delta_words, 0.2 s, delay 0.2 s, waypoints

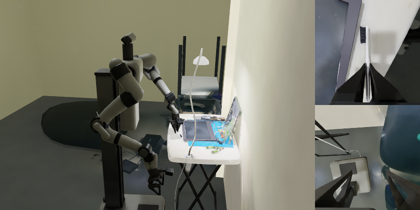R 16 966 1293, 34 94 -7, -20 0 -98, 89. L 134 860 1802, 6 98 -20, -97 1 -25, 11. Base. Camera 876, 0 34 94, 100 0 0

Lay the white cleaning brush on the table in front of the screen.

R right 1 up 1 tipaway 0 L down 1 away 1 tipaway 0 open 15 B500500500
